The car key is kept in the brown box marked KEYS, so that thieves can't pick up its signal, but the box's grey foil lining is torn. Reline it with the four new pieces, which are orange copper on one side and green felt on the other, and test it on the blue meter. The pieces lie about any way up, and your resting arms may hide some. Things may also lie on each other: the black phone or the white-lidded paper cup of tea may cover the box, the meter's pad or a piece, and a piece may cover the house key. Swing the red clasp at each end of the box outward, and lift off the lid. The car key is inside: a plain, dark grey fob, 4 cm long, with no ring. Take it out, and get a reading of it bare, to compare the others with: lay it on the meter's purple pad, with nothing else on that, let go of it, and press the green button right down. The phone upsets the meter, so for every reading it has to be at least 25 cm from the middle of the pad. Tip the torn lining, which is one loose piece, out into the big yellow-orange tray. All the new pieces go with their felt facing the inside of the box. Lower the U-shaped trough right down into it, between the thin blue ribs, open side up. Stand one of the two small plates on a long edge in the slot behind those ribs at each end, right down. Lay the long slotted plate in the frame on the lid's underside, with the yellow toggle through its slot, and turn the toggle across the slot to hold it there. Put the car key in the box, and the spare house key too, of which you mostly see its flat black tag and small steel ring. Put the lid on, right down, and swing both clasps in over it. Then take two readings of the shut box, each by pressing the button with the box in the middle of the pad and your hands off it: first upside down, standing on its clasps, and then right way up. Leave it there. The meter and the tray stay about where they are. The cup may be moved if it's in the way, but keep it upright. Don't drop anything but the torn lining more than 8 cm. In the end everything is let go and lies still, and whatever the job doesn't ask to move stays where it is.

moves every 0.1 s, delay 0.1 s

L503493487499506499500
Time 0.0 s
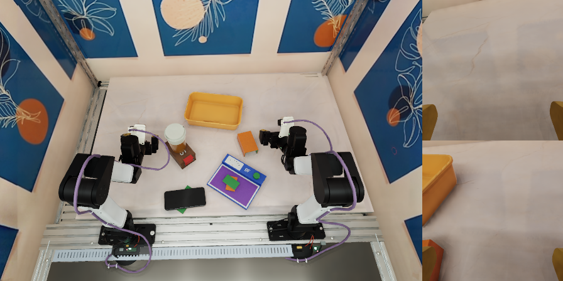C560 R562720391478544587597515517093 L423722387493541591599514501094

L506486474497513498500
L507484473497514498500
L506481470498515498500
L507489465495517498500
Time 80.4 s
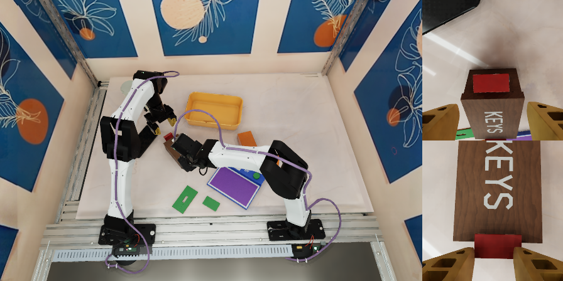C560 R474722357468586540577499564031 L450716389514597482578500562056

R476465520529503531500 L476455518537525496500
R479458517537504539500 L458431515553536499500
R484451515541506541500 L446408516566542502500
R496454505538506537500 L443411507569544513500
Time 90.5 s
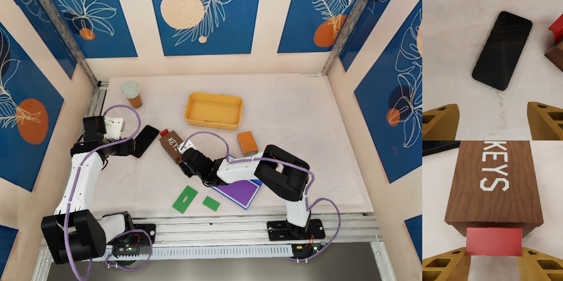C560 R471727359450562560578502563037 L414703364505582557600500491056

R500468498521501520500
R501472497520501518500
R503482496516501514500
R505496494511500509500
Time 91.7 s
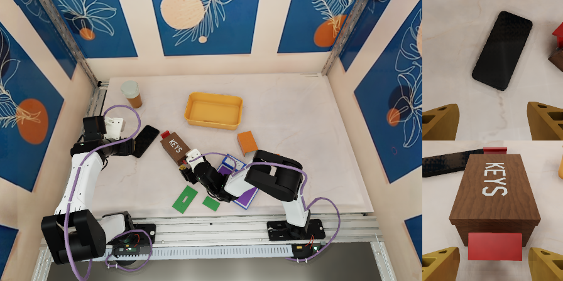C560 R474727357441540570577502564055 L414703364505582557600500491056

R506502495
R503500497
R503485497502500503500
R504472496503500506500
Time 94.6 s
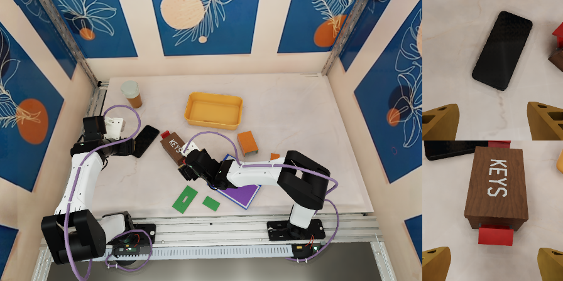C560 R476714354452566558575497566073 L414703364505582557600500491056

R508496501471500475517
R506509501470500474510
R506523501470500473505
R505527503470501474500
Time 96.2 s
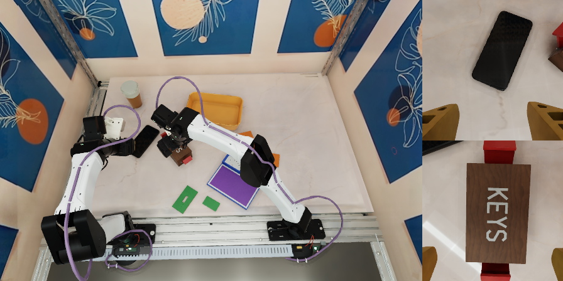C560 R463711368477594526576500564092 L414703364505582557600500491056

R500504499
R500504499
R500503499
R500503499
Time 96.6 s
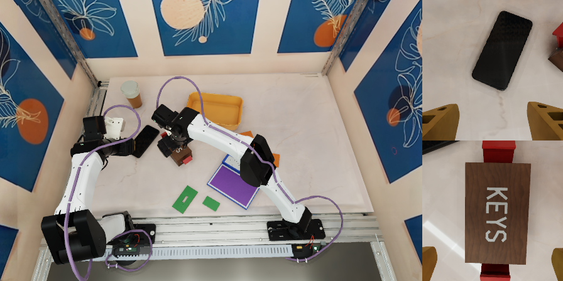C560 R463711368478594526577500564092 L414703364505582557600500491056

R500502499
R500502499
R500502499
R500502499
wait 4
R493507506502500502500
R486514512503501505500
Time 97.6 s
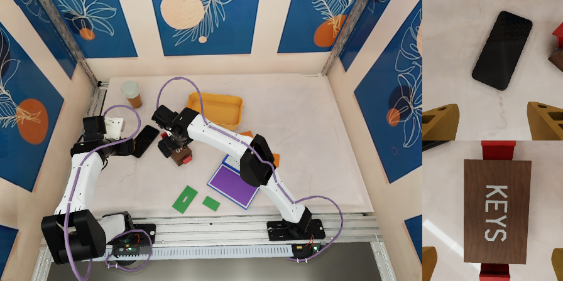C560 R464712368478594525577500564092 L414703364505582557600500491056

R486522514503501504500
R487525513502501504500
R491521510502501503500
R493515509502501503500
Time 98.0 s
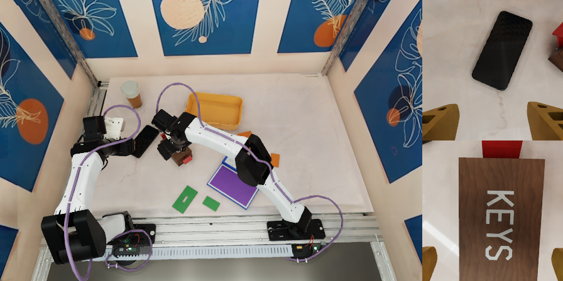C560 R462720369479594525577500564092 L414703364505582557600500491057

R496512507502501502500
R500513505501501501500
R500509504
R499503505
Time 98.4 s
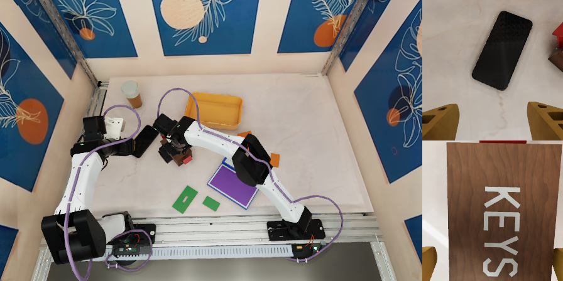C560 R462726369480595524577500564092 L414703364505582557600500491057

R496497507502500503495
R496496507502500503495
R497496506502500503490
R497496506502500502490
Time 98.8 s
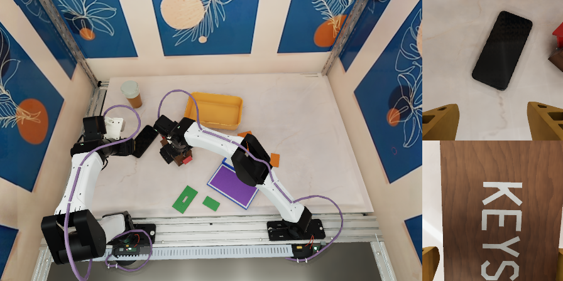C560 R462727369480595524577500564084 L414703364505582557600500491057

R498496505501500502490
R497496503501500502490
R496496502501500502490
R496496501501499501490
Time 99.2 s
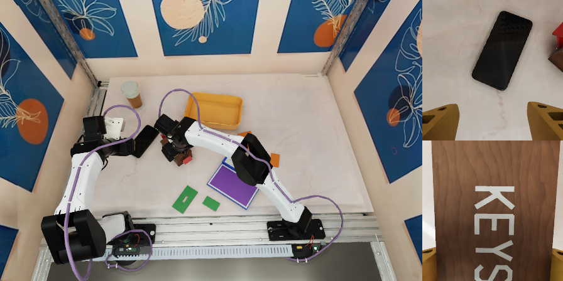C560 R463727370480595525577500563076 L414703364505582557600500491057

R497496501501500501495
R497496501501500501495
R497482501501500502495 L529490497499499477500
R497469501501500502505 L557480494498498455500
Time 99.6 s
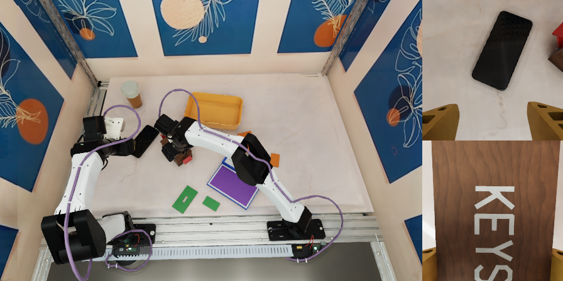C560 R463727370480595525577500563076 L415703364506582557600498491057

R493436493493500522500 L574468492498497440512
R493413482484500541500 L580458491498496435512
R504397470474499556500 L575445498503497436518
R506373470472500569500 L571436506509498439513
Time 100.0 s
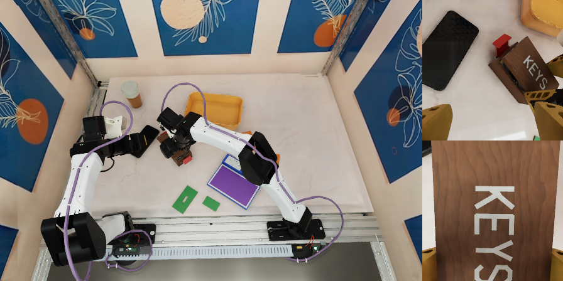C560 R462717368463592516576520561076 L431696363541571557587451498071

R511377474473501569500 L565433509513498439519
R517395474473499563500 L561429508515498438513
R524412474473497556500 L560420495518503435507
R531419475473496553500 L559408483522507431500
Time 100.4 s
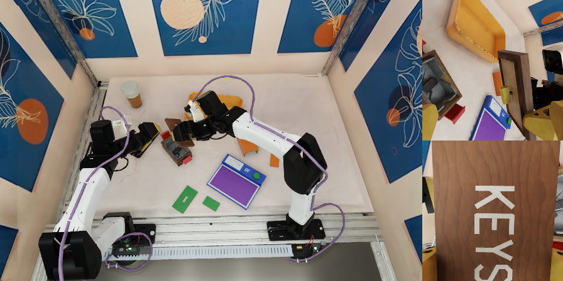C560 R471690363418557501553575540076 L450684365568536564548412498093

R537425477476500549500 L564443477515508440500
R542427479480503546500 L570479472507508448500
R536462479484503531500 L571504477498510462500
R529496480487502516500 L566519486491510475500
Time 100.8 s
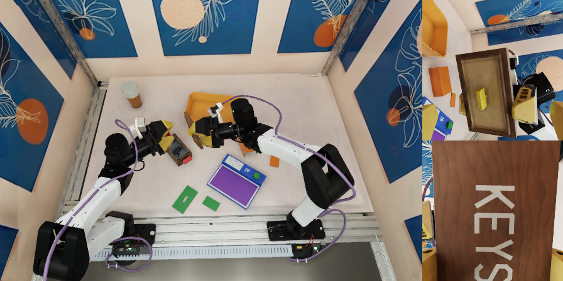C560 R484681359402520499520598508076 L469678361581503559509401493093

R517501484493499508500 L537501494497504483500
R509494489498498505500 L507477503506496487500
R504480494504498506500 L496464503511495488500
R503480495505498506500 L496473500509497491500
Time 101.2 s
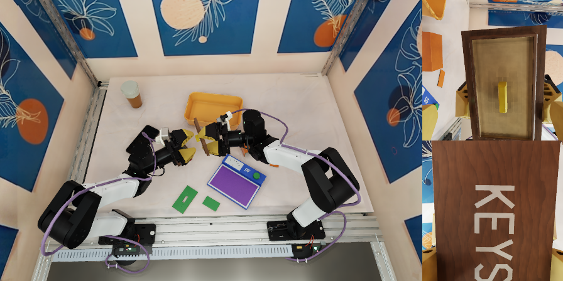C560 R489685356401514499514599495076 L483687359585501552498400506093

R504483494505498505500 L497479498507498493500
R504484494505498504500 L498482497507498495500
R504487495504499503500 L498486497506499496500
R503490495503499502500 L498489497504499497500
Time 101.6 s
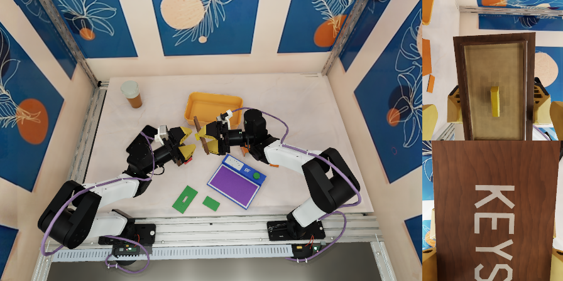C560 R489682356401510499510599498076 L482683359584495555493400501093

R502495497 L499493496503500498500
L500498497
R500503500 L501501498
R500503500 L501502499
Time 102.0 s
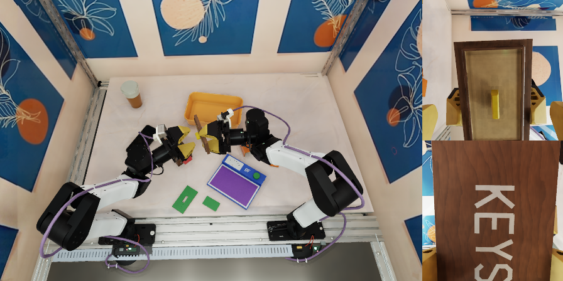C560 R489680355400509498509600500076 L482681359583491555491400498093

R500502501 L501503500
R500502501 L501503500
L501503500
L501503500
L500503500
L500503500
L500503500
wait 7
L505501506499502501500
L509499511499503501500
L508498512
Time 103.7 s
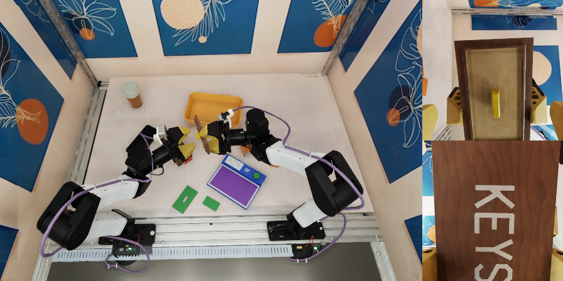C560 R490680355400509498509600500076 L482683359584494554492400501093

L506490509
L504487505503502499500
L508487506503502499500
L511487509503503499500
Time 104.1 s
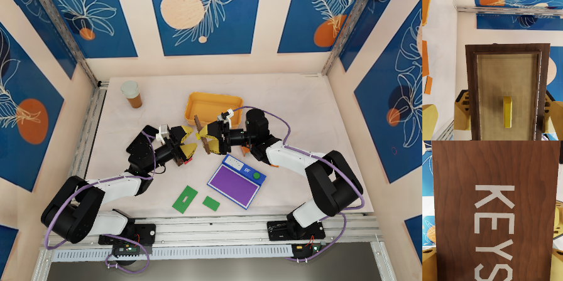C560 R490680355400509498509600500076 L483684360584495554493400502093

L513487511502503499500
L512488508502503499500
L512488505503503499500
L512489505502503499500
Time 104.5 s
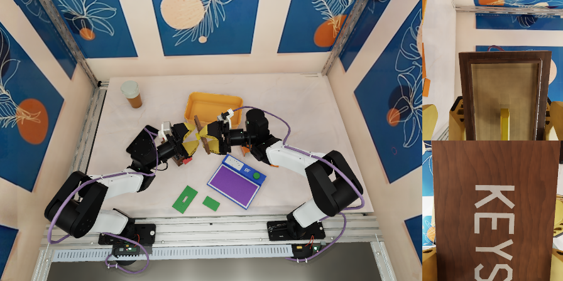C560 R490681355400509498509600500076 L486683363585495553493400502093

L512490507502503499500
L512488508502503499500
L510488507503503499500
L509489504503503499500
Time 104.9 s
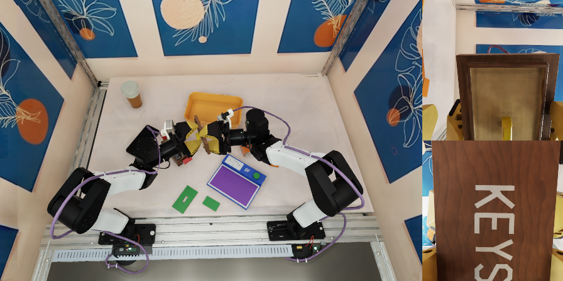C560 R490681355400509498509600500076 L488683364585495552493400502093

L508489503503502499500
R498500498 L507489502503502499495
R498500498 L507489502503502499495
L507489502503502499490
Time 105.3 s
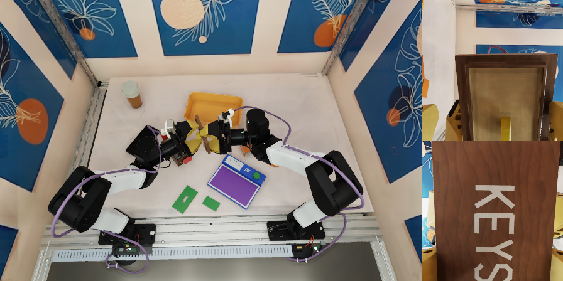C560 R490681356400509499509600499076 L488683365585495552493400502090

L506490501502502499490
R499499498 L505492500502502499490
R498499497 L504494498502502499490
R498499497 L504496498501502499490
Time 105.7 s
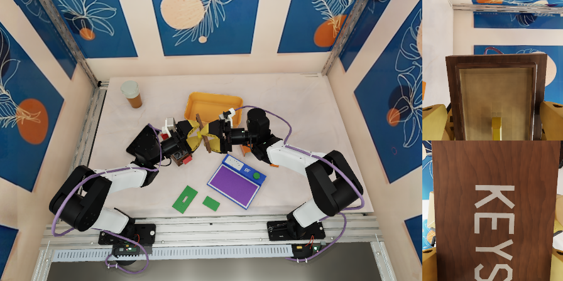C560 R491681357400509500509600499076 L489681366585494552492400501075

R498499496 L504498497501502500490
R498499496 L503500496500502500492
R498499495 L503501496500503500495
R498500495 L503501495
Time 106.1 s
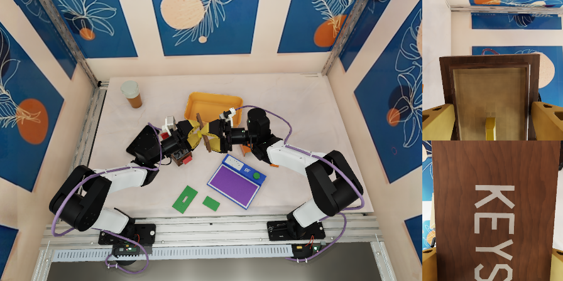C560 R491681357400509501509600500076 L489680366585493552492400500062

R498500495 L503501495
R498500495 L503501495
R498500495 L503500495
R498500495 L503500496
R498500495 L503500496
R498500495 L503500496
R498500495 L502500496
R498500495 L502500496
R498500495 L503500496
R498500495 L503500496
R498500495 L502500496
R498500495 L502500496
R498500495 L502500496
R498500495 L502500496
R498500495 L502500496
R498500495 L503500496
R498500495 L503500496500502500532
R498500495 L502500496500502500532
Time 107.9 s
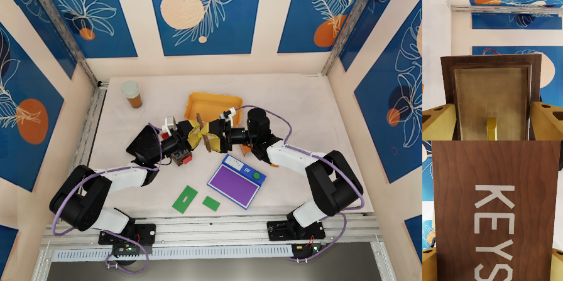C560 R491680357400508502508600501076 L489681366585494552492400501076

R498502494498498500500 L502497496501502499517
R498506493496497499500 L501493496503502499500
R498506493496497498500 L501493496503502499500
R498506493496497498500 L501493496503502499500
R498506493496497498500 L501493496503502499500
R498506493496497498500 L501493496503502499500
R498506493496497498500 L501493496503502499500
R498506493496497498500 L501493496503502499500
R498506493496497498500 L501493496503502499500
R498506493496497498500 L501493496503502499500
R498506493496497498500 L501493496503502499500
R498506493496497498500 L501493496503502499500
R498506493496497498500 L501493496503502499500
R498506493496497498500 L501493496503502499500
R498506493496497498500 L501493496503502499500
R498506493496497498500 L501493496503502499500
R498506493496497498500 L501493496503502499500
R498506493496497498500 L498494494503501499500
R498506493496497498500 L495494493
R498506493496497498500 L493494491503500499500
R498506493496497498500 L490495490
R498506493496498498500 L488495489503499499500
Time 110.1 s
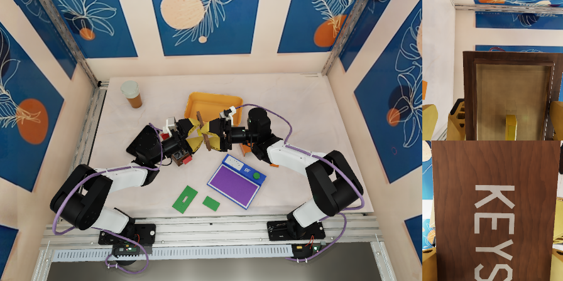C560 R491679357400507501507600503076 L489682366586495552493400502093

R498506496496499498500 L488495490503499499500
R499505498497499499500 L489495493503499499500
R500504499 L490495495502498499500
R501503500 L490495497502498499500
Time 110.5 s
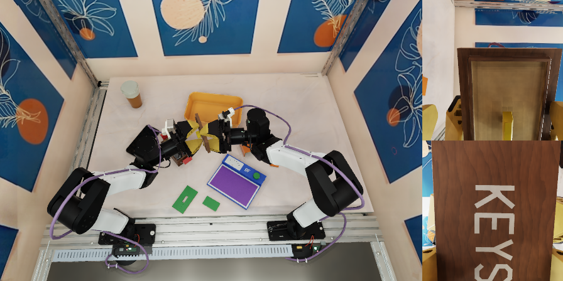C560 R490680356400508499508600501076 L488682364586495550493400502093

R500503500 L490495498502497499500
R501503501 L490496499502497499500
R501503501 L490497499502497499500
R501502502 L490498501501496499500
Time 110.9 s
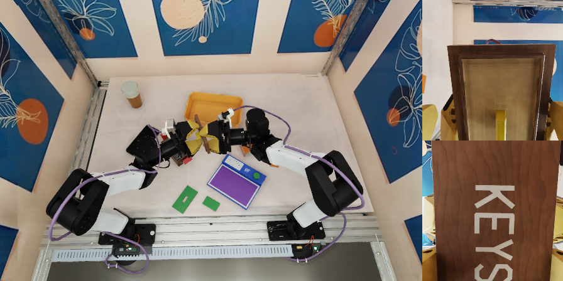C560 R489681354400509497509600499076 L489680362588493548492400500093

R503499506501503501500 L490503505499495500500
R504498507502503501500 L492506507498495501500
R503498506502503501500 L493505507499495500500
R502498505503502501500 L494504507499496500500
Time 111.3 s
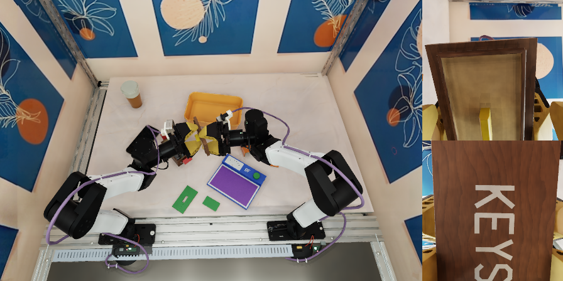C560 R489681354401510496510599497076 L488680361588492548492400499093

R502497504503502501500 L496503506499496500500
R502497504503502501500 L497501505499497500500
R501497504503502501500 L499501503
R501497504503502501500 L500501502
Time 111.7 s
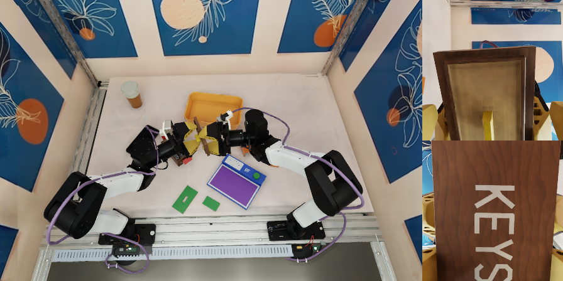C560 R489681354401510497510599497076 L487681362586493550492400500093

R501497503
R501498502
R500498501
hold
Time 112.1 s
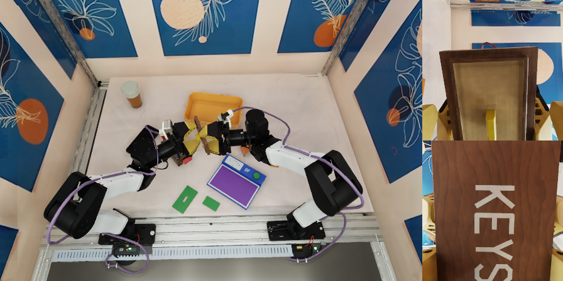C560 R489681355400509498509600499076 L486681362586493551492400500093

hold
hold
hold
L503501502
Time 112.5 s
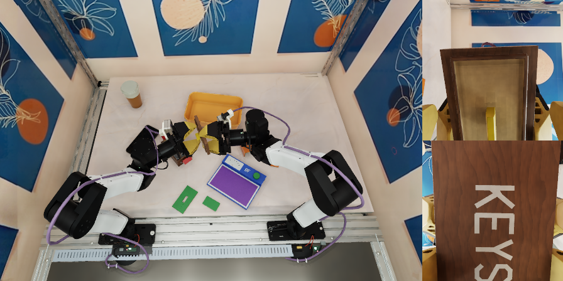C560 R489681355400509498509600499076 L486681362586493551492400500093

L506501504
L507501505499501501500
L509500506
L511496507500502500500
L511496507
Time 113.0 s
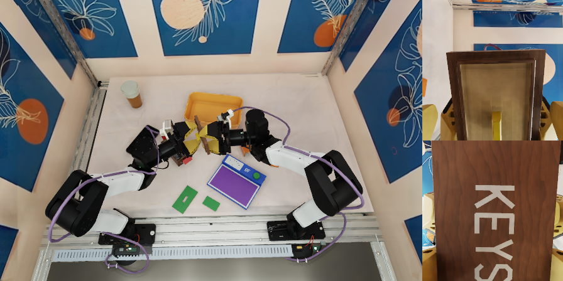C560 R489681355400509498509600500076 L487682363585494552492400501093

L510498504
L508498502
L507497501
L507497501
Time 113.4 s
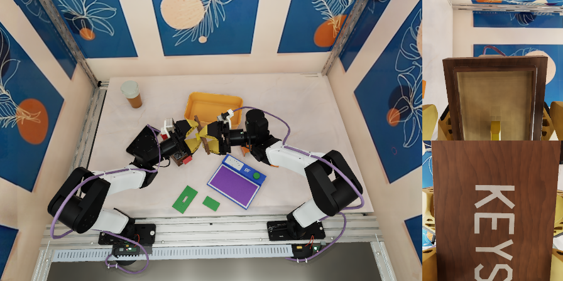C560 R489681355400509498509600500076 L488681365586494551492400501093

L507497501500502500495
L507498501500502500495
L506499500500502500490
L504501499499501500490
L502501499499501500490
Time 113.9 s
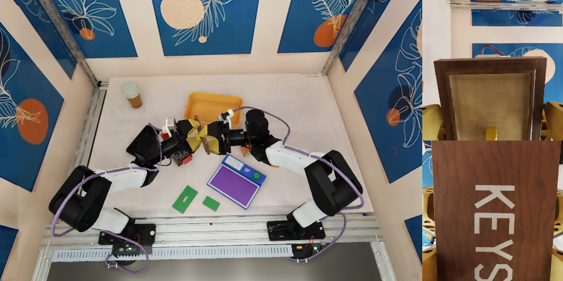C560 R489681355400509498509600500076 L489681365586493550492400500083

L501500500500501500490
L500500500500500500490
L500501500500500500490
L500500501500500500495
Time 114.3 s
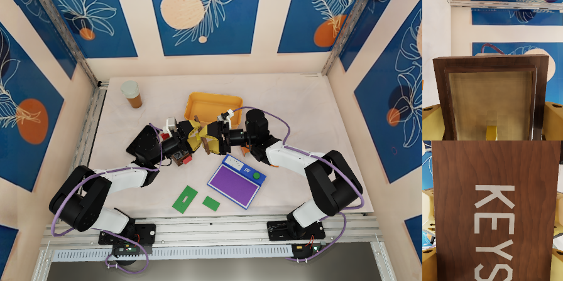C560 R489681355400509498509600500076 L490681365586493550492400500076

L500501500500500500495
L500501500500500500495
L500501500500500500505
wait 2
R500499500500500500514
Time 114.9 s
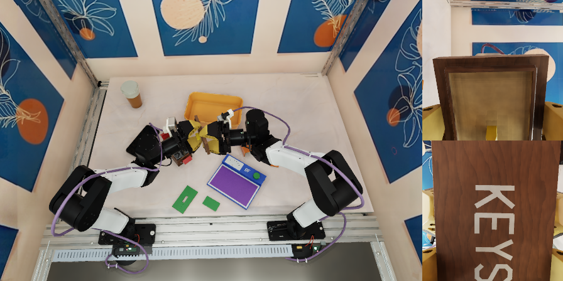C560 R490681355400509498509600499076 L490681365586493550492400500076

R500499500500500500514
R500500500500500500510
L499496499
L499496499
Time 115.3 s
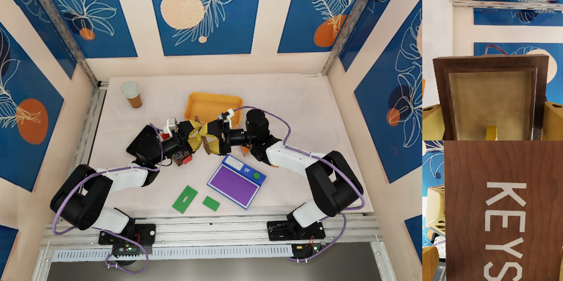C560 R490680355400509498509600500089 L490682365586494550492400501076

L499497499
R517501492499496499500 L499497499
R535500484498492498500 L499497499
R557518477499494487500 L499497499
R569537471499496477500 L499498499
R573542479506500466500 L487521487492501513500
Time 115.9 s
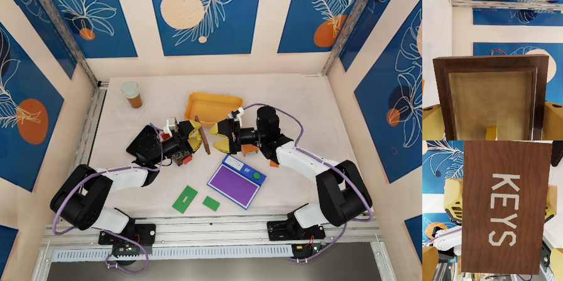C560 R501679354401513500513599505090 L490681365586494550492400501076

R574540490512504458500 L474543475483503525500
R580529504519509454500 L465551469480502532500
R586519512524512451500 L462560470478502536500
R585515511523512452500 L466563472476502536500
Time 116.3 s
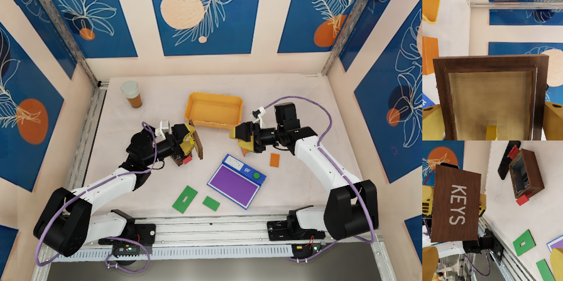C560 R522684358411543517545587518090 L483684360585511551509401508076

R578517508519511455500 L468554475478503534500
R576519506514512457500 L467539478483502531500
R577515507513513459500 L465531481486501529500
R576505511517514460500 L463528483488499529500
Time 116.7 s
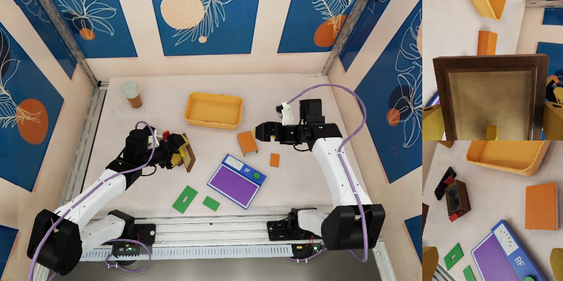C560 R546686364441568544580553526090 L474696354577545545538411525076

R576498515520515461500 L462526484488498529500
R570498514519514465500 L462525485489498529500
R565502515518514469500 L462523486490497529500
R548516507508511479500 L461525486489497529500
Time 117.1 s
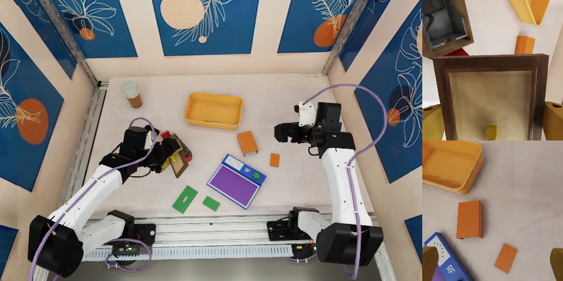C560 R568683368475571566597515520090 L464701352561567542558426533076

R533524500501509488500 L461527486488496529500
R518519499499505494500 L461529487487496529500
R510512500499503497500 L461529488487496529500
R506505502 L462529488487496529500
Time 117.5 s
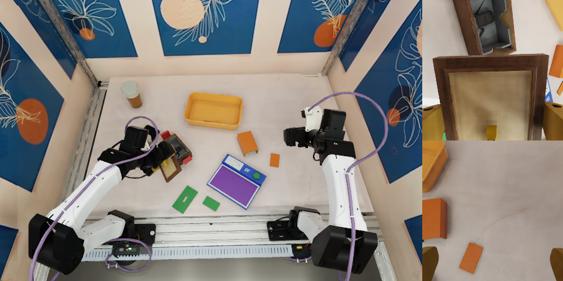C560 R577688368490571570599502512090 L454708349539584537575448541076

R504504502 L463529489488496529500
R504505501 L464530488488496529500
R503505501 L465530487488498530500
R503505501 L469531486487498527500
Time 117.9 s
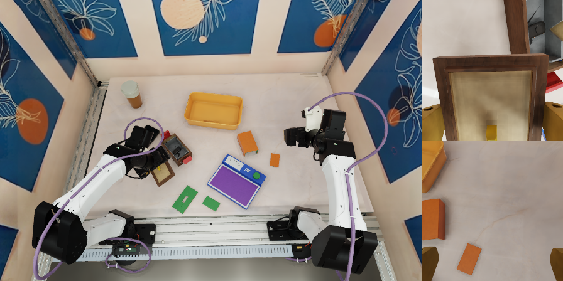C560 R578688368491570570599501512090 L445716348515594531583471548076

R502504500 L472533484486499525500
R501503500 L478536482486500520500
R500503500 L482540479486500515500
R500502500 L485532480488500511500
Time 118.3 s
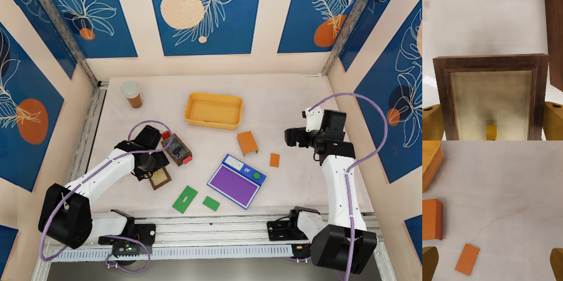C560 R578689368491571570599501511090 L442723347500597523586488550076

L488522484491500508500
L491512490495500506500
L492510491496500505500
L492510490495500505500
